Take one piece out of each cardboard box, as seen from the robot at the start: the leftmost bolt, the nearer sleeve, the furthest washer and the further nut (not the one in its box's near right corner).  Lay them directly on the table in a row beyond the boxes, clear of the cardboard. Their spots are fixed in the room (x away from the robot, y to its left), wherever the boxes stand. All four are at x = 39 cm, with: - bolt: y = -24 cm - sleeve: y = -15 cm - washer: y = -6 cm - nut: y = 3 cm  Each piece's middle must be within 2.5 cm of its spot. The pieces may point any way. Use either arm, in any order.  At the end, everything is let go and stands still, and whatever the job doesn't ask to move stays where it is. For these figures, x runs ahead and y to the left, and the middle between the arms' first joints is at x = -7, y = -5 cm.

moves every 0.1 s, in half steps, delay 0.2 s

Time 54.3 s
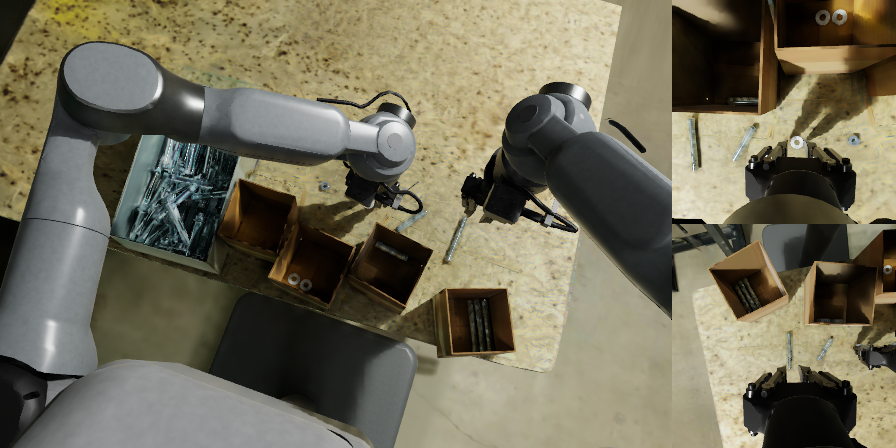C574 R558718315499600500409499541021e576584243 L514749330500600501410499543028e431642326

L502390501
L502390500
L502390501
L502434501e497442488
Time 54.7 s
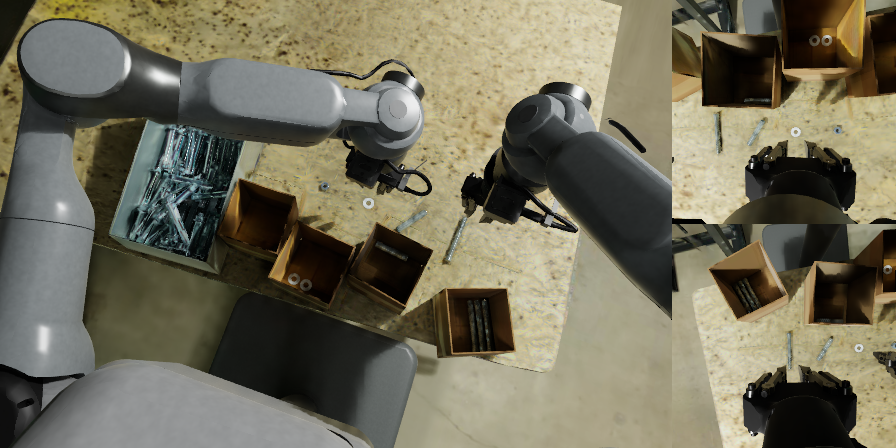C574 R558718315499600500409499541021e576584243 L514728330500600501410499543028e429631326

L500478502e501466494
L494502499
L497502497
hold
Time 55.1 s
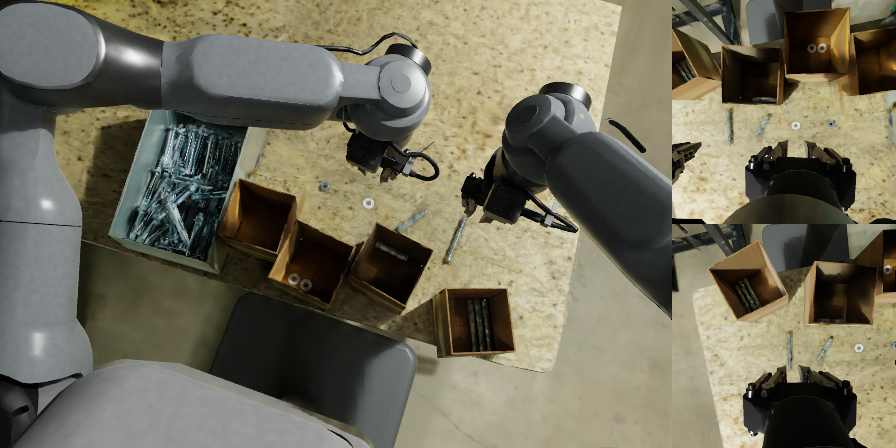C574 R558718315499600500409499541021e576584243 L515716331500600502410500543028e427622325

hold
hold
hold
hold
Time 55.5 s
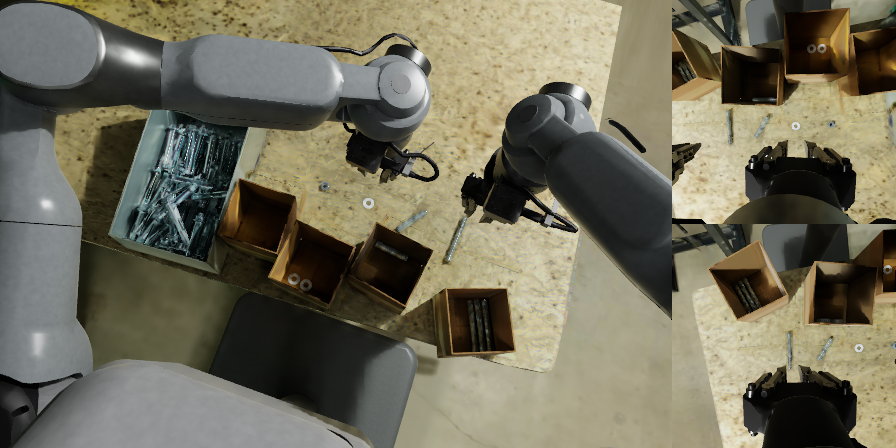C574 R558718315499600500409499541021e576584243 L515717330500600501410500543028e427622325

hold
hold
hold
hold
